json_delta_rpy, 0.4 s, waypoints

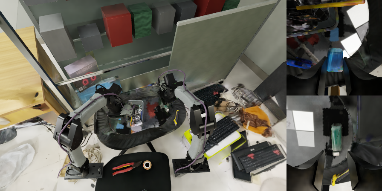R 390 -205 476, 33 15 -93, 41 -91 0, 43. L 286 118 500, -9 -36 -93, -98 22 1, 30. Camera -150 -11 1383, 56 -4 -83, -5 -100 1

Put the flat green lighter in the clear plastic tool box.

{"right": {"position": {"x": -0.1, "y": -0.3, "z": 0.2}, "grip": 0.50}, "left": {"position": {"x": -0.5, "y": -21.7, "z": 32.5}, "rotation": {"roll": 0.3, "pitch": -0.2, "yaw": 24.2}, "grip": 0.00}}
